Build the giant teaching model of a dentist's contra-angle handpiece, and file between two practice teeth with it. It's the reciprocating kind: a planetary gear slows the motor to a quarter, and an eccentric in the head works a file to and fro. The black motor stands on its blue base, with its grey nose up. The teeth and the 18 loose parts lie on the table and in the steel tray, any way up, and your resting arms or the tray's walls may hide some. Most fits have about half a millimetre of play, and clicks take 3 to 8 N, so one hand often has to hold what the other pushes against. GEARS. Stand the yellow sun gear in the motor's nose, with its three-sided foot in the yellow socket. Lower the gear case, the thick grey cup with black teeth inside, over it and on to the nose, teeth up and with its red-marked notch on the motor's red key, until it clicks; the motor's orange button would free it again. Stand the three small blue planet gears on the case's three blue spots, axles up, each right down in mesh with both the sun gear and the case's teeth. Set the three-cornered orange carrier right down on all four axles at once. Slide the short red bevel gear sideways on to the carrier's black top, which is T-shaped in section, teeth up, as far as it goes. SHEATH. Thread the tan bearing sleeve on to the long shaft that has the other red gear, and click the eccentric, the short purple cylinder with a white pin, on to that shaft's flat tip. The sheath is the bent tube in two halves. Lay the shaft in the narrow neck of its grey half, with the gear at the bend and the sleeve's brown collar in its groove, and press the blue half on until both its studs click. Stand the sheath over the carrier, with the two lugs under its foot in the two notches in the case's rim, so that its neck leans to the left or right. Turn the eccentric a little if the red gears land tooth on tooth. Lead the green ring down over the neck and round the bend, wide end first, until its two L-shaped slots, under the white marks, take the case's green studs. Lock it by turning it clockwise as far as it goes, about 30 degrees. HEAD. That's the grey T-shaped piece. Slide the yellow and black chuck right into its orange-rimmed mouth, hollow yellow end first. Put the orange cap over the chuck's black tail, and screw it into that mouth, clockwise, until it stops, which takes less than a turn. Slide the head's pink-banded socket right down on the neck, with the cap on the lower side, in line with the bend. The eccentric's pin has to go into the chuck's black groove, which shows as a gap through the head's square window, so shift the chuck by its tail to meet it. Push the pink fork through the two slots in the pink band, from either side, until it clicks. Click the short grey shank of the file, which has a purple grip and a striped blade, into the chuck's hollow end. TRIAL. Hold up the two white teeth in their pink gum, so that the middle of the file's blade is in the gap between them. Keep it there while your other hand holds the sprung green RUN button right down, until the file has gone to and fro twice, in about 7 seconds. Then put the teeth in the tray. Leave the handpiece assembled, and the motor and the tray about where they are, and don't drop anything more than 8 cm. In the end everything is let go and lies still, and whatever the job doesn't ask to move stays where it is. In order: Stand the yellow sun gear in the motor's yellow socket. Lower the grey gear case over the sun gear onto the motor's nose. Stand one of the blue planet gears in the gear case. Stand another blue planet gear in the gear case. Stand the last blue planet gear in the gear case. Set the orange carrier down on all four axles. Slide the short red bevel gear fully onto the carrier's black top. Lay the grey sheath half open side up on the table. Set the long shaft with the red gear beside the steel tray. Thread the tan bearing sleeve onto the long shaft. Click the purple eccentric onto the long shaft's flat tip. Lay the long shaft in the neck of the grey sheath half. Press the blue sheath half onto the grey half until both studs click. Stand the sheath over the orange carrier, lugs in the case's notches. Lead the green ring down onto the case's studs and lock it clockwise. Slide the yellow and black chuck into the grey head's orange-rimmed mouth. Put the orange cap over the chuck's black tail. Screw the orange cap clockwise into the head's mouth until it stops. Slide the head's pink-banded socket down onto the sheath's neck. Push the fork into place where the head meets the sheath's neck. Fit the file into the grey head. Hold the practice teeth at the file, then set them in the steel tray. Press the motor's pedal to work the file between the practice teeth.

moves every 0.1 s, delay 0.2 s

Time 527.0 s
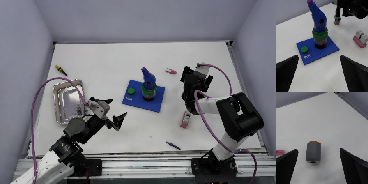C560 R580717400544518588589499455085 L482689340566499575575500434085

R499509508
R499510508
R499510507
R501511504
